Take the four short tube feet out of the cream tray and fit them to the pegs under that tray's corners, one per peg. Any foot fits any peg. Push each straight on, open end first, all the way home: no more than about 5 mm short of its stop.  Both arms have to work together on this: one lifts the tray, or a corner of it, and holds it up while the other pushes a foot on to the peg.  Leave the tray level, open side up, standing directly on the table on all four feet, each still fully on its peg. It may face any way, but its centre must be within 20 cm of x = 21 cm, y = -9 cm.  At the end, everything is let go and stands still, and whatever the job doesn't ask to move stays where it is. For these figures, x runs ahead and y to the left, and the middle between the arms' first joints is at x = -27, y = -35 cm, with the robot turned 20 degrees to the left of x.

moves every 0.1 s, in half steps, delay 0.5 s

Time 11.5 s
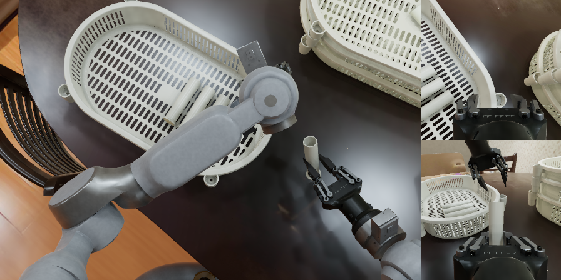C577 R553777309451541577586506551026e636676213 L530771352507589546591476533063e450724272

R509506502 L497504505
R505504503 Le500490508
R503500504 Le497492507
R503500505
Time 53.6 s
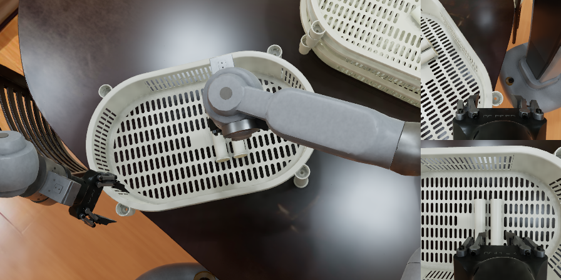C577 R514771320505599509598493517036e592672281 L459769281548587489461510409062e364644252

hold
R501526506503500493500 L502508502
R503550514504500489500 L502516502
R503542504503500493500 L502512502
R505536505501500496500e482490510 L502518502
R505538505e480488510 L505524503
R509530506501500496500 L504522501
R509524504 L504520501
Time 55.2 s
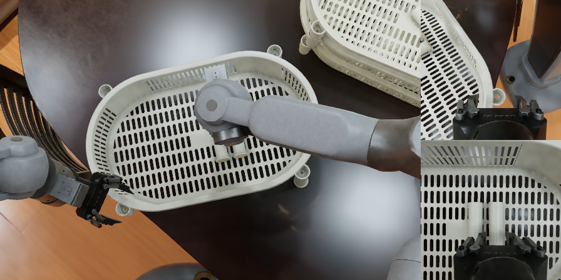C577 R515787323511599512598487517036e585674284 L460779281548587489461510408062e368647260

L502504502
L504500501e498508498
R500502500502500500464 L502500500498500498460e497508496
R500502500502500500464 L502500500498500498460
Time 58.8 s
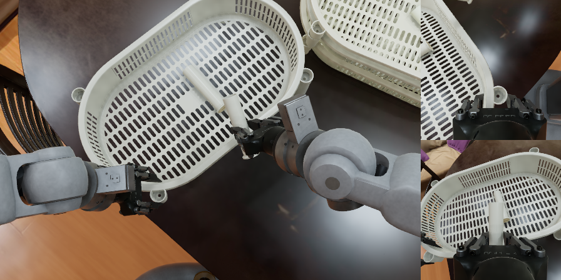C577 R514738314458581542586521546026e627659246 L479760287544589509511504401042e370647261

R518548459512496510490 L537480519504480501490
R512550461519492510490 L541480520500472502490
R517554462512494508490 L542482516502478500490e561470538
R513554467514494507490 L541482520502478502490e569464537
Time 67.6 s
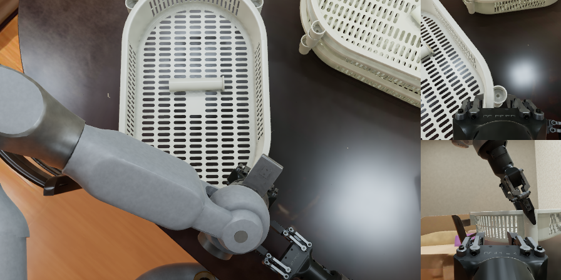C577 R519763271421489561560508579043e610711166 L527761296520591537582505443042e433657299

L512510500
L508506498
Re469510480 L502510500500498500490
Re460514476 L500514500e500526498
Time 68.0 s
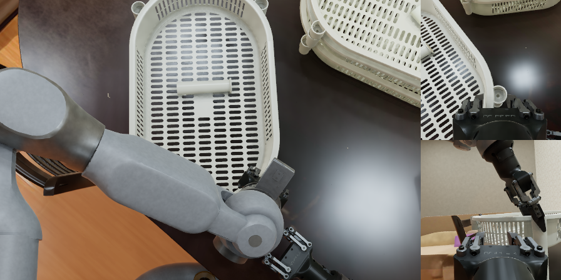C577 R519763271421489561560508579043e605713161 L532765296520590538583505445042e439662299

L500516498e500528498
L500510498500500500521
Re491502494 L498504498500500500521
Re491502494 L497504496498500500518
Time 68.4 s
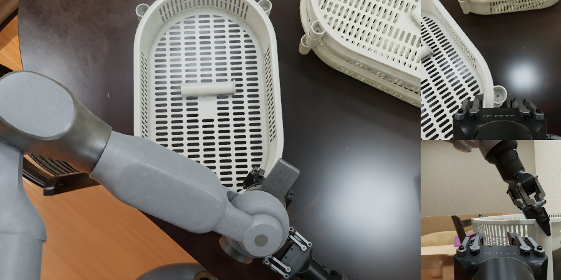C577 R519763271421490561560509579043e600715157 L533766296520590539583505445042e440665299

L497504495498500502506
L497504495
L499504494
L499504494
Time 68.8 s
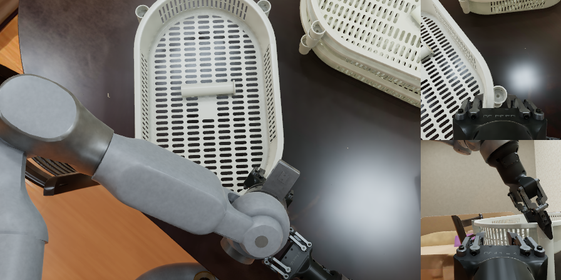C577 R519763271422489561561509579043e596716155 L534767297520590540583506445057e440668299

L499504494
L499504496
L500504498
hold
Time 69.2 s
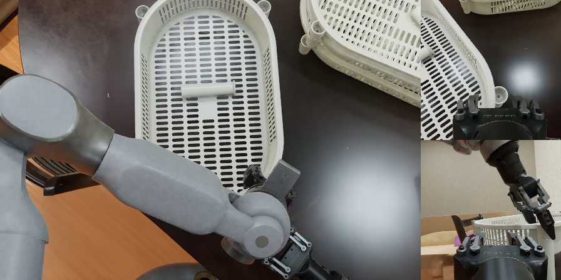C577 R519763271422489562561509579043e595717154 L533768296519590539584506445062e440668299

L499502496
L499502496
L499502496
L499502496
L499502496
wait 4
L498492500
L498484500
L495468503
Re464512483 L489458504
Re455516479 L480456504500510500500
R505498505 L474460503498522500500
R505498503500500498500 L464468503498530500500
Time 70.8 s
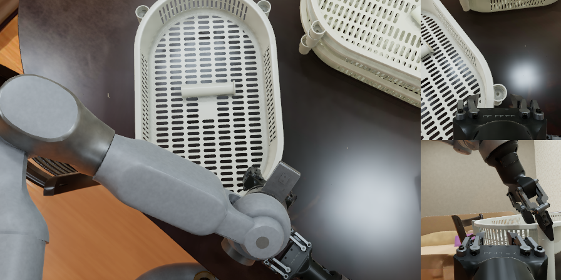C577 R519763271422489562561509579043e594717154 L533767295519590539583506445062e439667299

R504496501e480504490 L461472500496534503500
R519486504497494486500e500488488 L455480499496536503500e419476484
R533476510493490475500 L456484503498538500500e420474480
R539460529495486468500 L453490502496536503500
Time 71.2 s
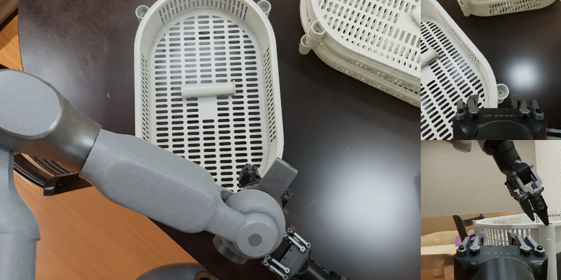C577 R519763271422489561561509579043e589718152 L529759295521591536579506438062e433662298

R536454544495486468500 L451490502496536503500
R521466532498492482500 L470494504498520500500
R500474541498490482500 L470496502498520500500e476448483
R491482557492488473500 L465494497498532500500e471436478
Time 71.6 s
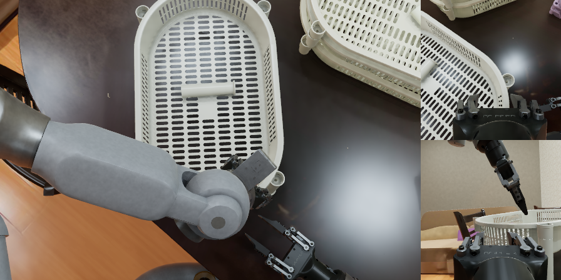C577 R521763271419497559558508581043e590717151 L523756295528592528561505421062e419656296

R493474546500492482500 L464494512501518504500
R482480543500490482500 L466496503498520502500
R475494556492488473500 L464494501498532500500e476444474
R482480549500490482500 L467496509500518500500e490446480
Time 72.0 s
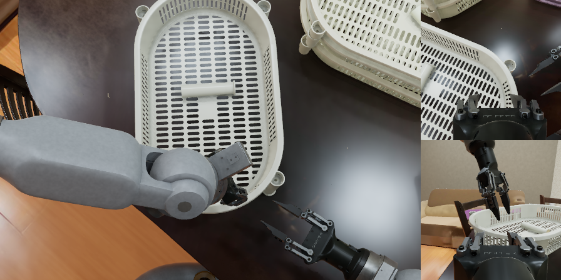C577 R527757278416515551552502585043e602712156 L516754294532593518542503409062e407651292

R479484545500490482500 L469496509500520500500
R472498553492488473500 L459494500500532500500
R478486543498490482500 L467496509500518500500e496456482
R475488544500488482500 L471496506500520500500e511446483
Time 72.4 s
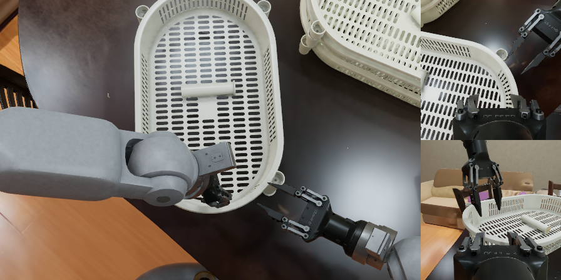C577 R524756289417535543545498589043e610714169 L508754293535593508519501402062e402641288

R470502553494486473500 L462494502500532502500
R479490547498492482500 L469496509500520502500
R477494548498492482500 L471496508500520500500
R473506557492488473500 L462496502500530498500e509460484
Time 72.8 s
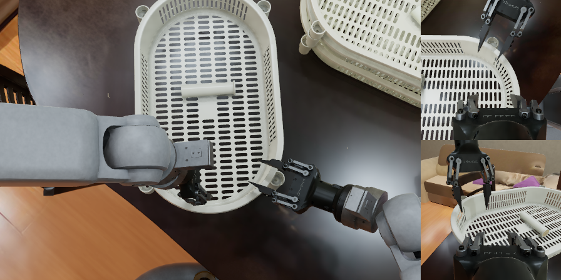C577 R520754298419547536538494592043e614718188 L502753293536593502504501400062e399633284

R477494548496490482500 L469496509500518500500e514460487
R478496550498490482500 L467498509500522502500
R475510558494488473500 L462498502500534498500
R477498548496492482500 L471498508502520500500
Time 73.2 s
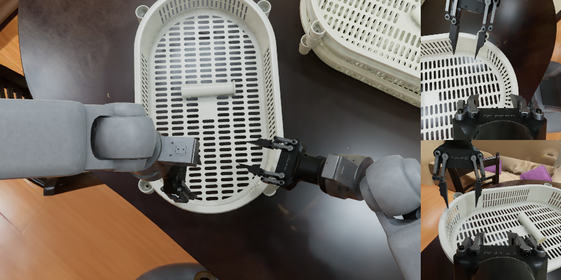C577 R516755305425560529530492595043e614720204 L497753292535594495485500401062e400626281

R482500549496492480500 L471498508502518500500
R479512557492488471500 L463498500500532498500
R479500547496492482500e399544566 L471500506500520500500
R469500547493494485500e424506575 L471500508502520500500
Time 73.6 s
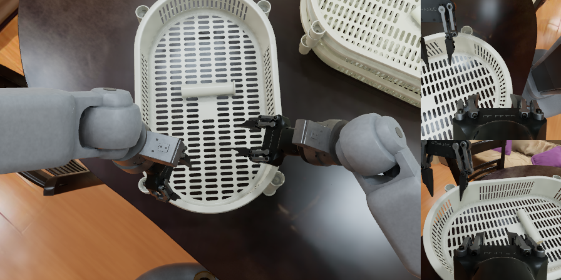C577 R510756315436575519520492598043e609720228 L489752290534593485462499408062e401621279

R479512564492490473500 L462502502502532498500e483510495
R484504548496492480500 L471502506502520500500e483510495
R495510546496494480500 L478504505502518500500
R496518548493492477500 L480504500502526498500
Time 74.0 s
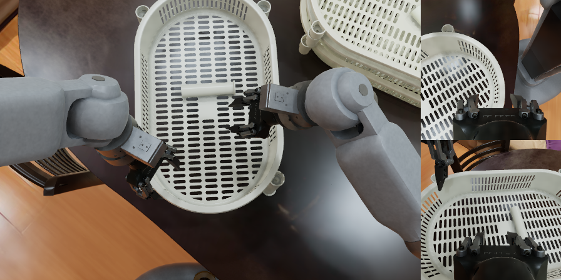C577 R507757324447584512512493599043e599720247 L483753290531593480448499414062e399620277

R492512549495492478500 L478506503500522500500
R498514539496494480500 L484506503500516500500
R500516531494494483500e475444548 L491506504502514500500
R503514526497494484500 L493506504502512500500
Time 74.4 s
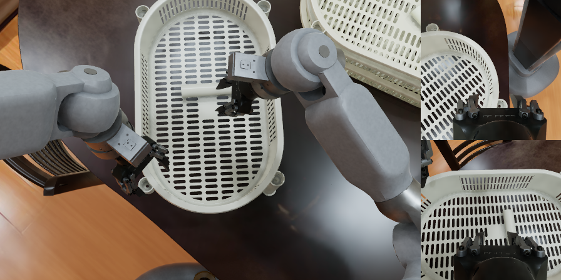C577 R504760333460592506505495600043e589714263 L478753289527593475433500426062e398621277

R507512525499496486500 L495504503500510500500
R502510518498498490500 L495504503500506500500
R502506512e498460521 L497502505
R504506507499500496500e506458517
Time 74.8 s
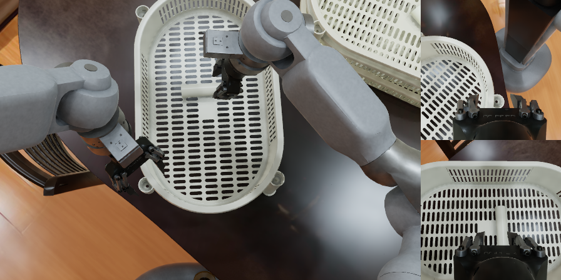C577 R502762340471596501499499600043e584704273 L475754289525593472424501435062e399621278

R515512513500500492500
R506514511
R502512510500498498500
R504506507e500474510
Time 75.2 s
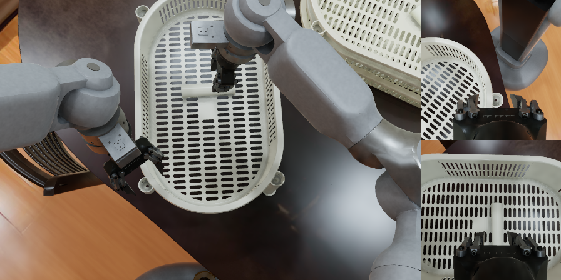C577 R501764343478598498496501600043e579697279 L474755289523593471420501440062e399622278

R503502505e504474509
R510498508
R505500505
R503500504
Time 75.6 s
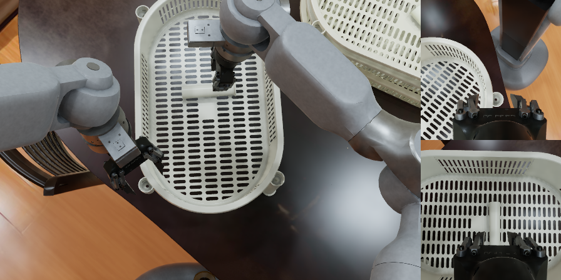C577 R503766345482598498495501600043e579692282 L474755289523593471420501440062e399622278

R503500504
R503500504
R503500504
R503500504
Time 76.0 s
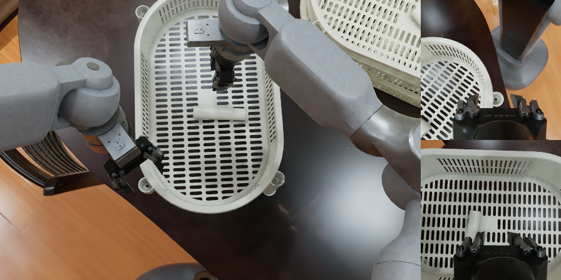C577 R503767345482598498494501600043e579690282 L474755290523593471420501440062e399622278

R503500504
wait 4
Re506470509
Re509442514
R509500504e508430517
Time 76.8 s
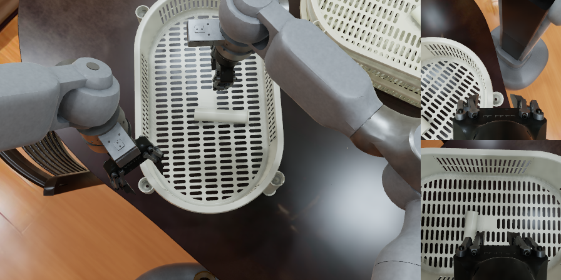C577 R503767345482598498495501600043e579687283 L474755290523593471420501440062e399622278

R511500504e501428516
R511500504e497428515
R511500504e490428512
R507500503e482428512
R507500503e478430511
R507500503e471432510
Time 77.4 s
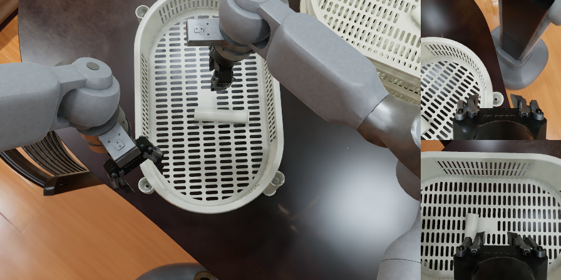C577 R502767345480598497495502600043e580677285 L474755290523593471420501440062e399622278

R507502503e467434507
R507502503e468446505
R507500503
R504500501
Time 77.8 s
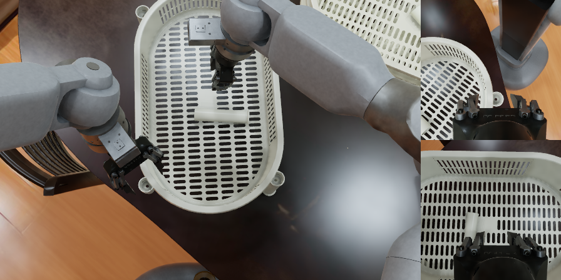C577 R503766345480598497496502600043e579664287 L474755290523593471420501440062e399622278

hold
hold
hold
R504510471500506500500 L500508500
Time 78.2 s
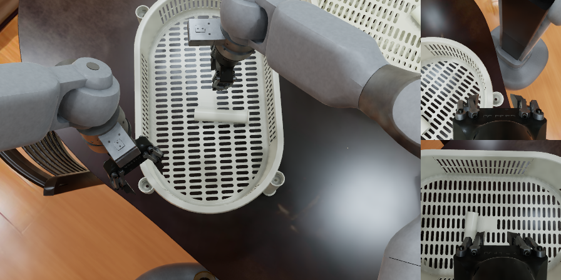C577 R503767345481598498495501600043e574653289 L474755290523593471420501440062e399622278

R513520444498512498500 L498516500
R515520434496508499500 L498518500
R511522436498508500500 L500526500498502498500
R509526437498510502500e528488488 L500532500
R504520452496504503500e507478494 L498524500
R508520478 L500526500
